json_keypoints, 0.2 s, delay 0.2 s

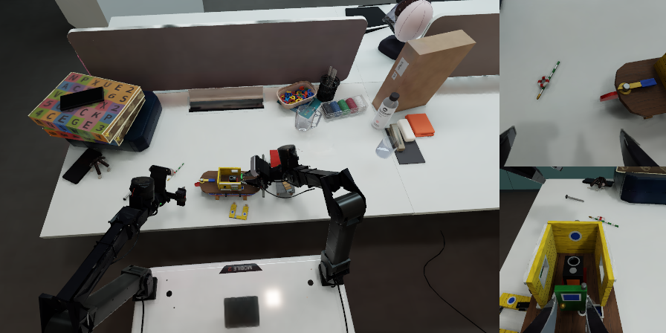R 341 -43 96, 9 94 -33, 100 -9 1, 23. L 306 214 140, 72 -23 -66, -30 -95 -1, 87. Camera -124 -36 981, 50 -3 -87, -7 -100 -1
{"right": {"points": [330.1, -156.1, 136.0, 319.0, -41.5, 95.7, 362.2, -45.4, 96.2]}, "left": {"points": [219.2, 241.5, 218.5, 289.5, 163.6, 139.6, 322.0, 265.3, 140.3]}}

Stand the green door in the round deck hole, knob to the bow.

{"right": {"points": [329.4, -155.6, 133.8, 324.4, -41.8, 92.9, 355.9, -44.8, 93.1]}, "left": {"points": [219.4, 241.6, 218.7, 289.4, 163.3, 139.6, 322.1, 265.6, 140.2]}}
